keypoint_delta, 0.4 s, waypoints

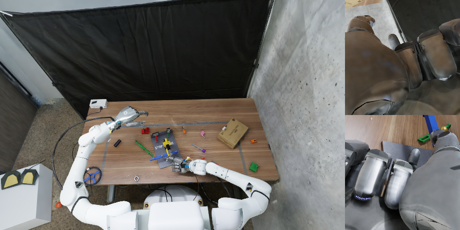R -57 1292 506, -98 2 19, -2 -100 2, 27, tips -41 -146 231, -39 -181 233, -13 -144 130, 6 -146 130, 25 -150 123. L -180 996 652, 60 73 32, 36 -61 70, 30, tips -36 143 235, -36 180 235, -12 143 138, 9 144 134, 28 149 125. Camera 1391, -1 83 56, 100 2 0

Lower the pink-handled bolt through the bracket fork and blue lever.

R579500498503524513491492457t496507502i496488502 L500500500502497503499502497t500500500i500500500r500500500l500500500
